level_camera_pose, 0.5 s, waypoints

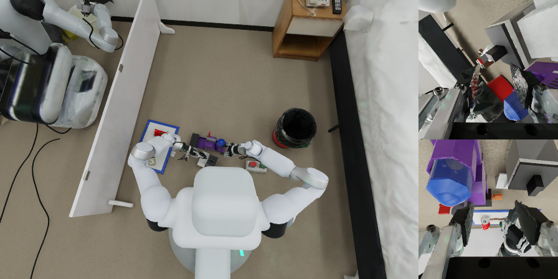R 89 1323 376, -61 77 20, -31 0 -95, 51. L -21 1360 333, 87 38 -31, -13 78 61, 41. Camera 1491, 0 95 32, 100 0 0
R522831344439577520469500405051 L495840333587538469487578561041

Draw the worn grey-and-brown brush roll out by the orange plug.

R511823364456589510477500403044 L488844337599508510491599506042
